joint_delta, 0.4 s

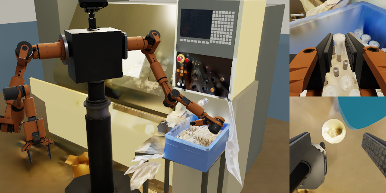R joints 117 -68 -83 -116 29 128 8, 366 -392 282, 25 4 -97, -1 -100 -4, 72. L joints 44 86 4 34 -78 103 -138, 139 632 148, -88 9 -46, 9 100 1, 18. Torso joints 58. Base. Camera 1553 -477 992, -83 43 -34, 46 89 0

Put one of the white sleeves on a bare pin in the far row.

L501501500503500496496496 B500500500
